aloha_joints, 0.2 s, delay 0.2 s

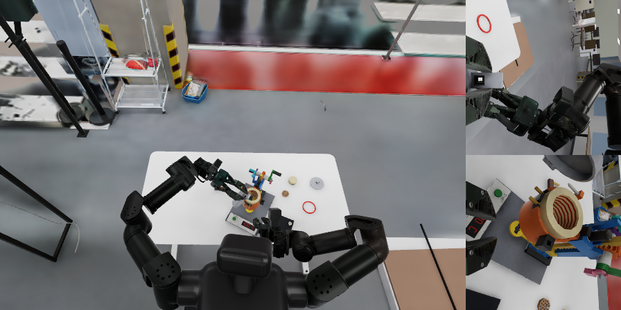R joints -92 -61 133 -150 -96 -20 -68, 347 -105 172, 67 20 -71, 12 -98 -16, 24. L joints -71 41 -73 -87 53 3 -73, 405 -27 312, -42 -85 -32, -89 45 -2, 22. Camera -109 45 1399, 56 -1 -83, 2 -100 2
[-1.238, 0.714, -1.276, -1.517, 0.928, 0.056, -1.280, 0.23, -1.600, -1.070, 2.328, -2.619, -1.672, -0.345, -1.192, 0.25]

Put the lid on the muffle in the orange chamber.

[-1.231, 0.641, -1.232, -1.440, 0.912, 0.084, -1.315, 0.00, -1.600, -1.070, 2.328, -2.619, -1.672, -0.345, -1.192, 0.25]
